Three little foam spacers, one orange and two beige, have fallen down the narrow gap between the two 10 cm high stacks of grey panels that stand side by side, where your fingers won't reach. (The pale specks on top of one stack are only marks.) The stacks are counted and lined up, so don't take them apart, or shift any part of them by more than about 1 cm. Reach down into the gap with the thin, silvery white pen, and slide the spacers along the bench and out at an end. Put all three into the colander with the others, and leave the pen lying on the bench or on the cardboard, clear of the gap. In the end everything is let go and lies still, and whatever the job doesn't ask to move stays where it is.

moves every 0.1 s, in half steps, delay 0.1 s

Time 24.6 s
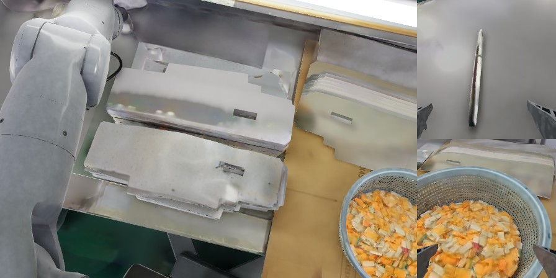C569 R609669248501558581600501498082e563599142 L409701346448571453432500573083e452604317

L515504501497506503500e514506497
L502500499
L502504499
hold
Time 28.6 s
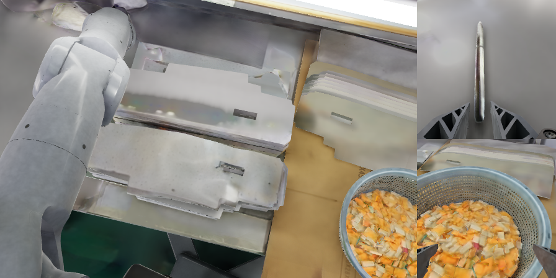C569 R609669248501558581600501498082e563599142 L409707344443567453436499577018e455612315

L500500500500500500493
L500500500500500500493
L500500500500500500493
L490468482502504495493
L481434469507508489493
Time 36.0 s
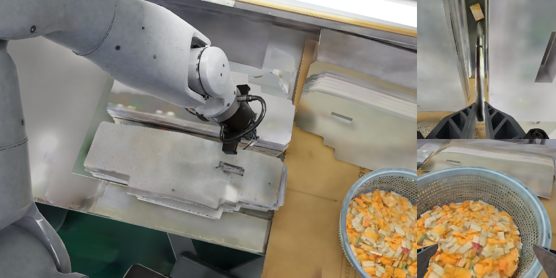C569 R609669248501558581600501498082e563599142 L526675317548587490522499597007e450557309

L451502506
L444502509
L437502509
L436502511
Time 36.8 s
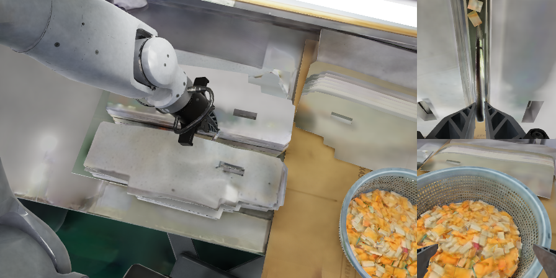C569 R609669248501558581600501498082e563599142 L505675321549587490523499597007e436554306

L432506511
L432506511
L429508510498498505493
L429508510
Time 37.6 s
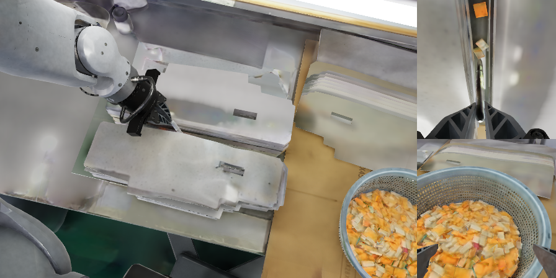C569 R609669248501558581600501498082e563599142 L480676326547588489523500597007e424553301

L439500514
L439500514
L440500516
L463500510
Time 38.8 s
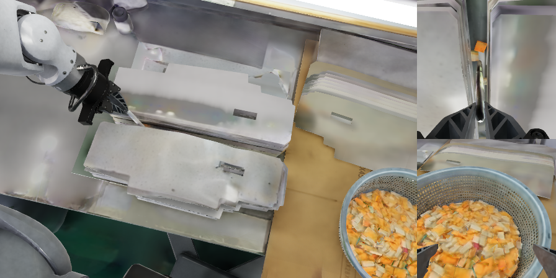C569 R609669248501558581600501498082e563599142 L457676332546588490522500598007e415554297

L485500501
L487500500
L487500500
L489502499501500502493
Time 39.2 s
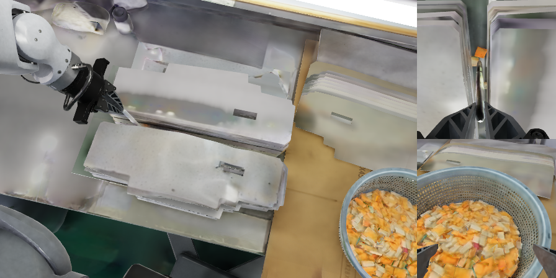C569 R609669248501558581600501498082e563599142 L455676332546588490522500598007e414554297

L490502501
L496500499
L496500499
L497500497
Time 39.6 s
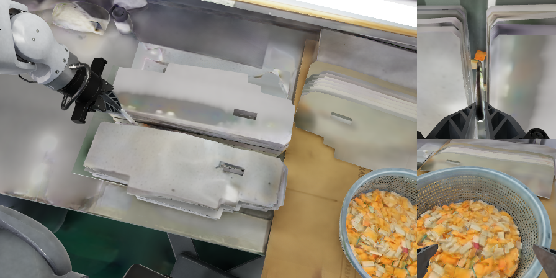C569 R609669248501558581600501498082e563599142 L454676333546589490522499598007e414553297

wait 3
L508492497500500506493
L516482497501500510493
L535480490506502517493
L544486487507500521493
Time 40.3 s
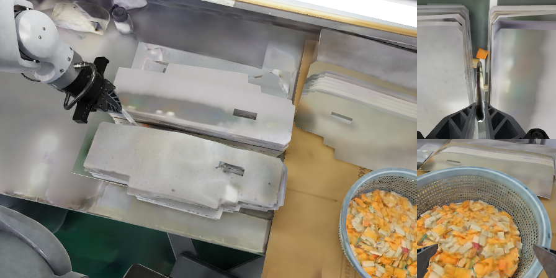C569 R609669248501558581600501498082e563599142 L455674332540591492521500598007e417550296

L545488484506502517493
L526492491503502509493
L521496493503502508493
L521500493503500508493
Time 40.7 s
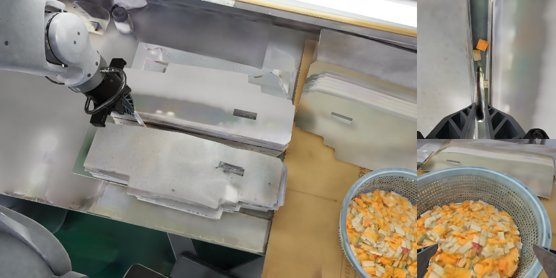C569 R609669248501558581600501498082e563599142 L462673330529595495521499598007e425545295

L522500490503502508493
L518500492502502506493
L516500492501500504493
L513500494501500504493
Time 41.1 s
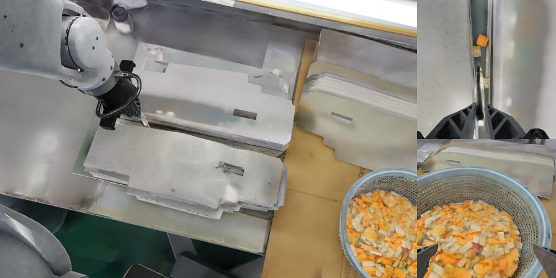C569 R609669248501558581600501498082e563599142 L465672329525597497522498598007e429543295

L511500494501500504493
L511500496501500504493
L511500496
L509500497501500504493
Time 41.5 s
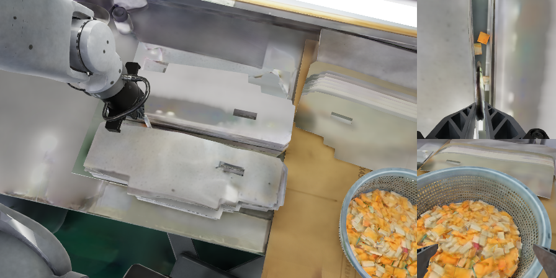C569 R609669248501558581600501498082e563599142 L467672328522598498522498598007e431542295

L506500498
L504500499
hold
hold
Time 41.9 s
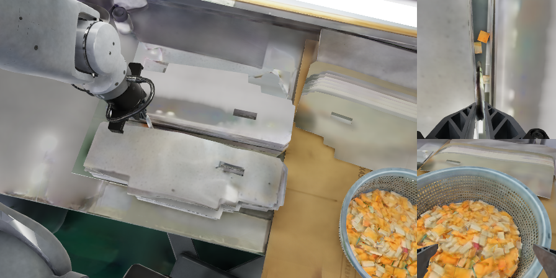C569 R609669248501558581600501498082e563599142 L468672327520598498522498598007e433542295

L506506500502500506493
L512512498505500513493
L511512494503502516493
L509510495501502515493
L497506499501500510493
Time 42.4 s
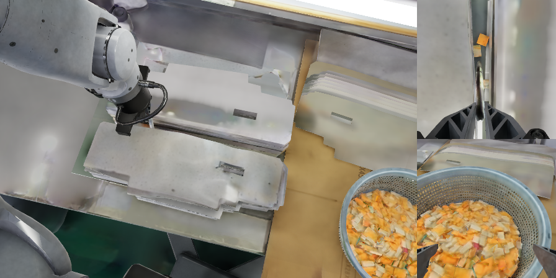C569 R609669248501558581600501498082e563599142 L470674327512599500521497598007e438542296

L489502504503500508493
L474500505
L467500507
L461500509
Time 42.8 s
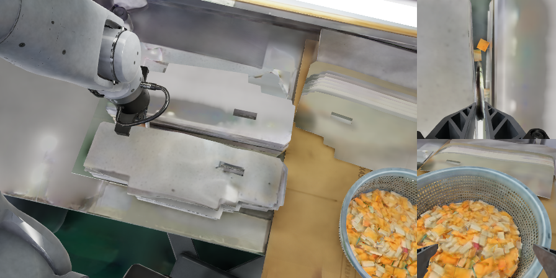C569 R609669248501558581600501498082e563599142 L466675328507600501522497598007e440542297

L457500511
L453498512
L455498511
L473500507
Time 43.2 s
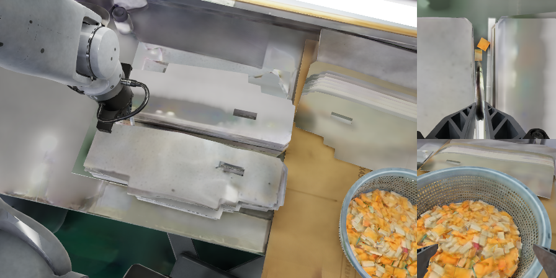C569 R609669248501558581600501498082e563599142 L458675330507600501522497597007e436541296

L477500506
L475498507
L473498507
L483500506
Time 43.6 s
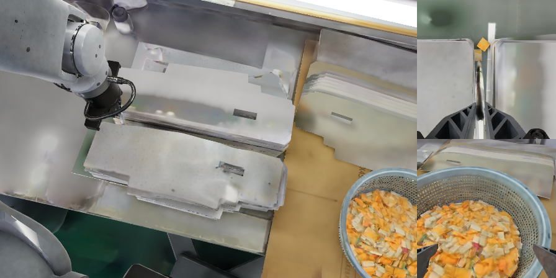C569 R609669248501558581600501498082e563599142 L453675331507600501522497598007e434542295

L487500505
L487500505
L487500505
L489498504
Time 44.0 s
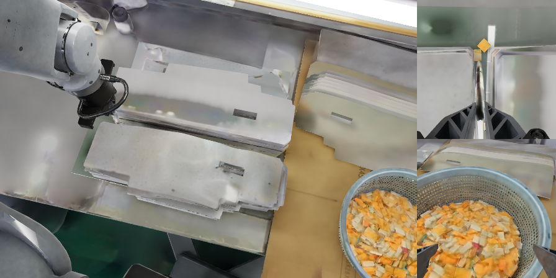C569 R609669248501558581600501498082e563599142 L450675331507600501522497598007e433542295

L490498501
L491500503
L491500503
L492500503
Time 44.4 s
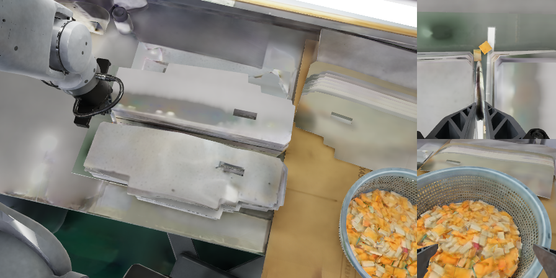C569 R609669248501558581600501498082e563599142 L448675332507600501522497598007e432542295

hold
hold
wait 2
L496498499
L493500498
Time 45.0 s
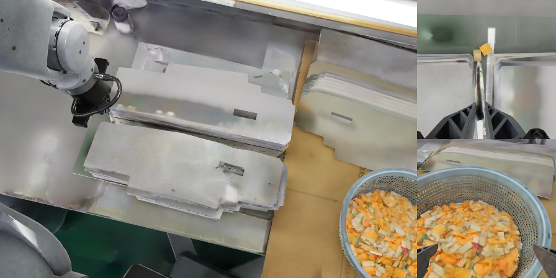C569 R609669248501558581600501498082e563599142 L447675332507600501522497598007e432542295

L485500499
L477500501
L472500505
L470500506
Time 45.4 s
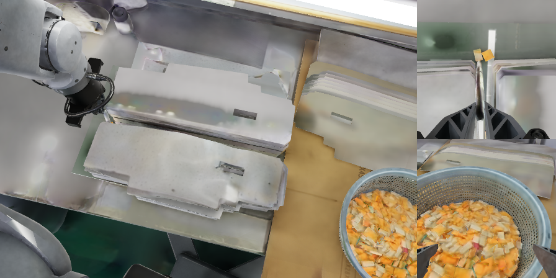C569 R609669248501558581600501498082e563599142 L444675332507600501522497598007e430542295

L472500503
L473500503
L489492504
L506484504
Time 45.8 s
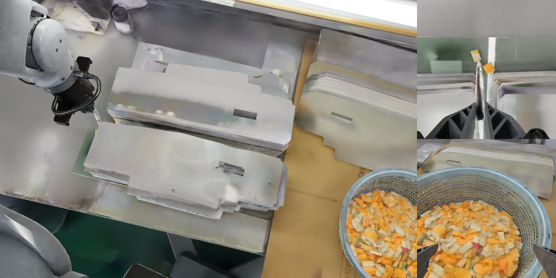C569 R609669248501558581600501498082e563599142 L438675333507600501522497598007e429542294

L532484506
L550488504
L563494493
L569500485
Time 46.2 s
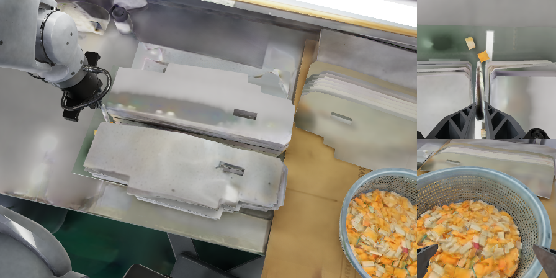C569 R609669248501558581600501498082e563599142 L445672334507600502521497598007e431541293

L573500483
L574500483
L574500483
L572502482
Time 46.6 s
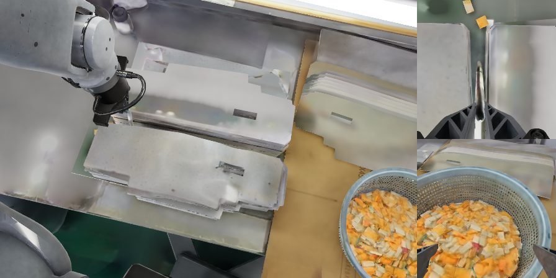C569 R609669248501558581600501498082e563599142 L460672331507600502520497598007e436540294

L542502488
L542502488
L558502484
L574502481
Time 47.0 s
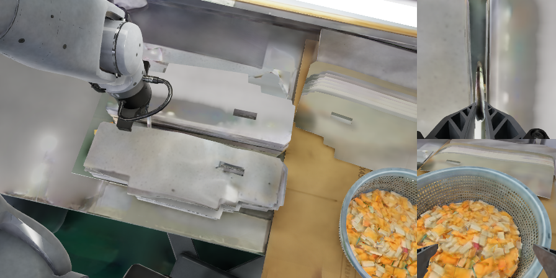C569 R609669248501558581600501498082e563599142 L471672329507600502520497598007e441540295

L542502488
L544502491
L559502494
L551502493
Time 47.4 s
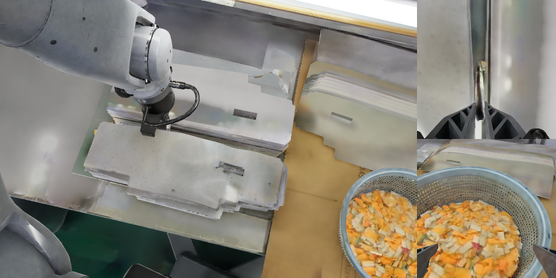C569 R609669248501558581600501498082e563599142 L482672326507600501521497598007e446541296

L528508497
L520514497
L508514499
L494512500
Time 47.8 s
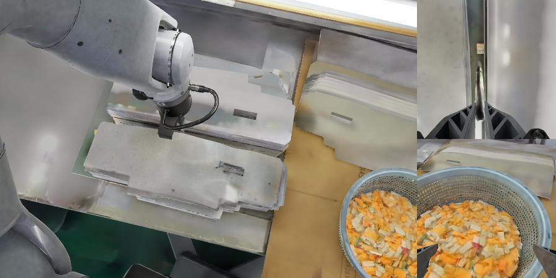C569 R609669248501558581600501498082e563599142 L488673326507600501521497598007e450542298

L484508503
L480504503
L472502505
L468500507
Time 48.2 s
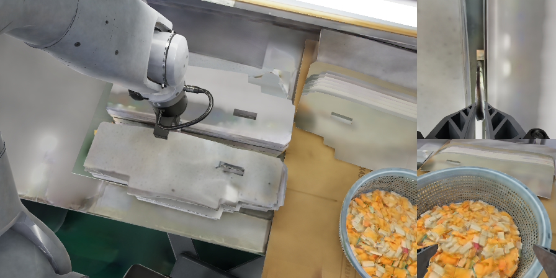C569 R609669248501558581600501498082e563599142 L485675326507600501522497598007e449543299

L458500508
L450500509
L446500510
L446500510
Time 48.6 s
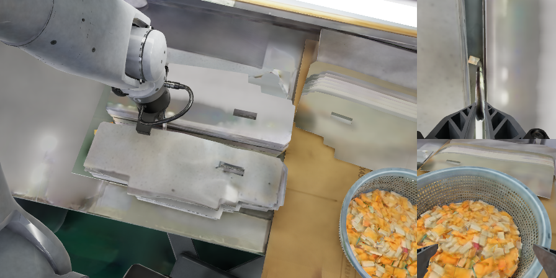C569 R609669248501558581600501498082e563599142 L476675329507600501522497597007e445542298

L446500510
L446500508
L446500510
L446500510
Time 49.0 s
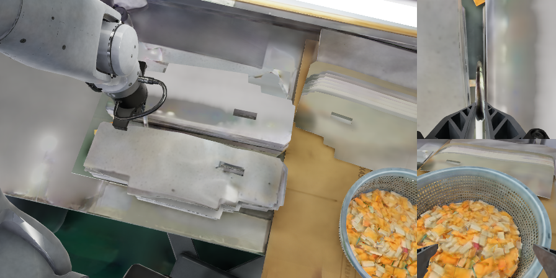C569 R609669248501558581600501498082e563599142 L465675331507600501522497597007e440542297

L451500512
L459500510
L467500507
L480500505
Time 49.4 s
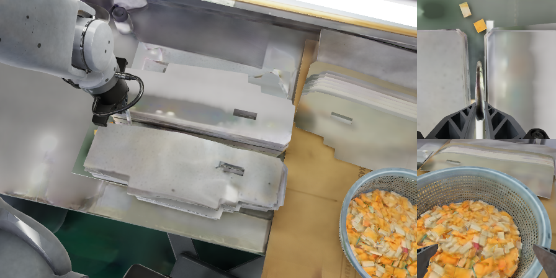C569 R609669248501558581600501498082e563599142 L456675333507600501522497598007e436542296

L485500505
L484500503
L484500503
L486500503
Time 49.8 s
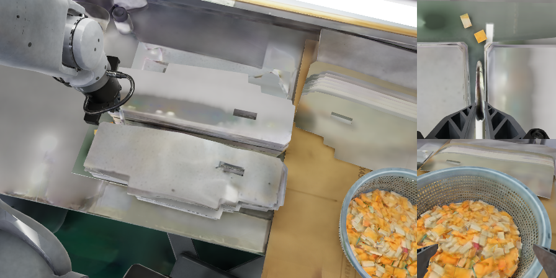C569 R609669248501558581600501498082e563599142 L452675333507600501522497598007e434542296

L489500504
L491500503
L491498503
L490498501
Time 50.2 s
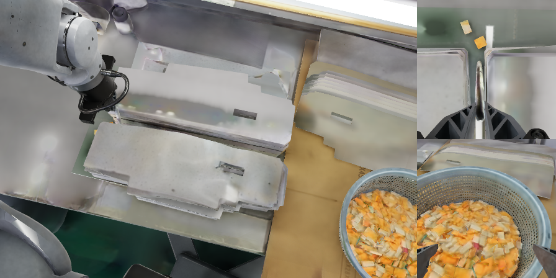C569 R609669248501558581600501498082e563599142 L450675334507600501522497598007e434542296

L492500503
L496500501
hold
hold
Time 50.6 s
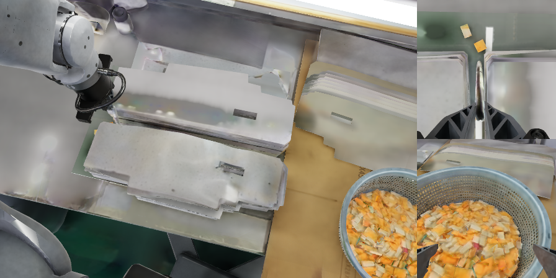C569 R609669248501558581600501498082e563599142 L449675334507600501521497598007e433542296

hold
L488502502
L479502505
L474500509
L474500509
L475500508
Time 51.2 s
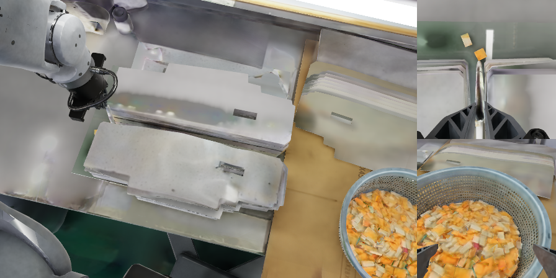C569 R609669248501558581600501498082e563599142 L445675335507600501522497598007e432543296

L475500508
L477500512
L476500517
L491492505
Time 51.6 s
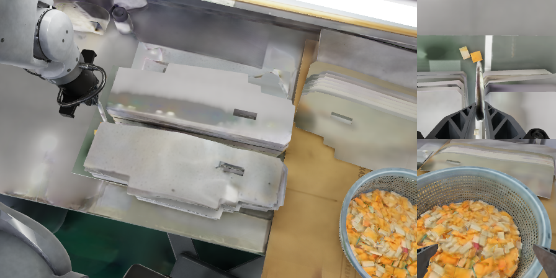C569 R609669248501558581600501498082e563599142 L440675337507600501522497598007e430543296

L504486492
L527484480
L543488472
L564492476499502496493
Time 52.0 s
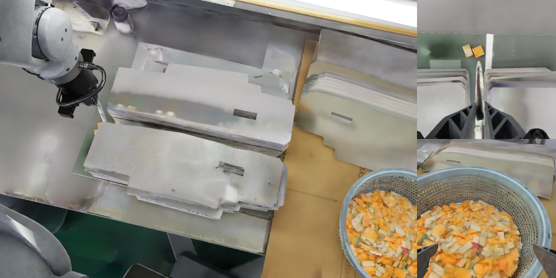C569 R609669248501558581600501498082e563599142 L441673336507600501521497598007e430542294

L572496482499502492493
L557498487500502494493
L556500485498502494493
L567500485498502494493
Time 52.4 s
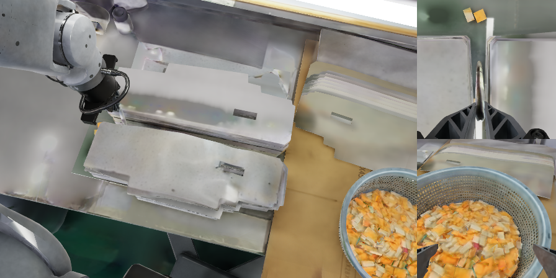C569 R609669248501558581600501498082e563599142 L455672332512599500521497598007e433540294

L559500486
L550500487499502496493
L547500488498500494493
L540500488
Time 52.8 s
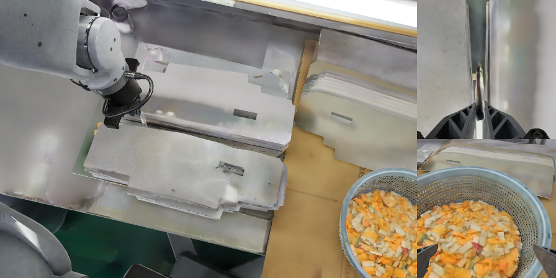C569 R609669248501558581600501498082e563599142 L466672329515599499521497598007e435541295

L533502491499502498493
L523502494
L517502494499500498493
L518504496
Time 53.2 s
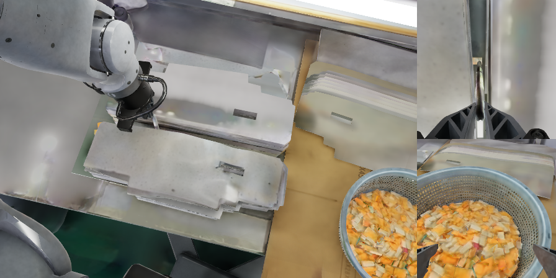C569 R609669248501558581600501498082e563599142 L472672328517598499522497598007e437541296

L515504495
L513504495
L511502496499500498493
L509502497
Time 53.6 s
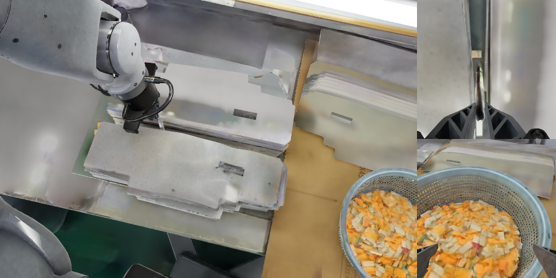C569 R609669248501558581600501498082e563599142 L475672327518598499521497598007e438542296

L509504497
L511504496
L508502497
hold
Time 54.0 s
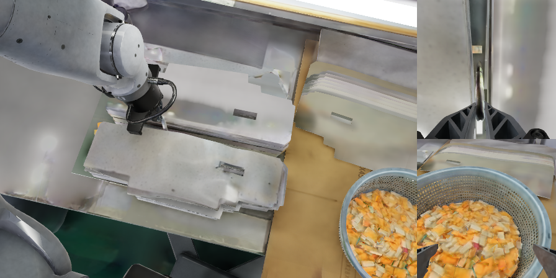C569 R609669248501558581600501498082e563599142 L477673327519598498521498598007e438542297

hold
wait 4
L504506499502500506493
L507510496504500511493
L506510494503502514493
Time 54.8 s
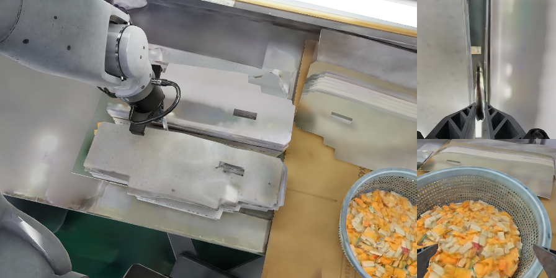C569 R609669248501558581600501498082e563599142 L477673327516599500521497598007e440542297

L505510496503502514493
L498506501501500510493
L492502503
L479500505
